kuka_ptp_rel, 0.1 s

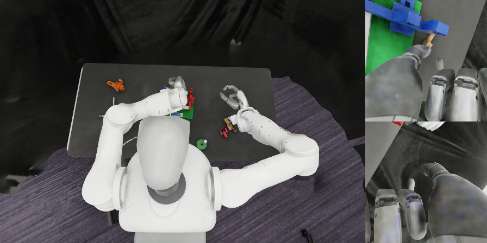R joints 103 -71 -50 100 -8 -27 27, 481 -279 177, 48 83 -28, -78 55 31, 28, tips -39 -80 196, -36 -114 195, -17 -77 100, 3 -78 93, 23 -84 83. L joints 83 -3 -22 60 -126 35 -25, 571 -12 61, 45 53 -72, 82 -56 10, 24, tips -44 78 197, -42 109 196, -20 75 101, 1 77 96, 18 80 85. Camera -9 -42 1240, 30 -2 -95, -2 -100 1

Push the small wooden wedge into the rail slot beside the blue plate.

R: PTP_REL {A1 -0.16, A2 -0.14, A3 0.13, A4 -0.26, A5 0.52, A6 0.68, A7 0.15}
R: GRIP(29.4)
L: PTP_REL {A1 -0.02, A2 0.33, A3 -0.50, A4 -0.39, A5 -0.38, A6 -0.04, A7 0.32}
L: GRIP(26.0)
